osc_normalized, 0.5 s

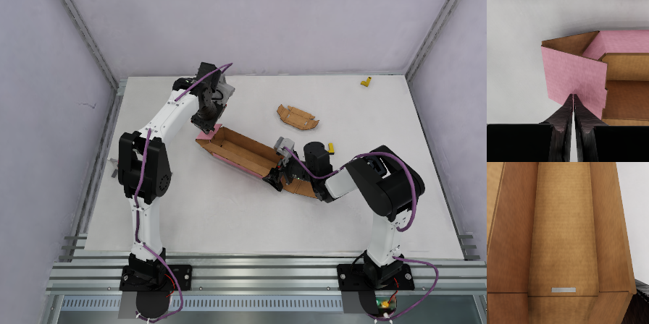R 338 -31 21, 45 82 -35, 88 -48 1, 78. L 441 170 102, 35 -7 -94, -49 -86 -11, 0. Camera -167 21 946, 50 4 -87, 0 -100 -4

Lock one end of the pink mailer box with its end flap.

[0.000, 0.000, 0.000, 0.000, 0.000, 0.000, -0.69, -0.041, -0.066, -0.105, 0.009, 0.001, 0.012, 1.00]
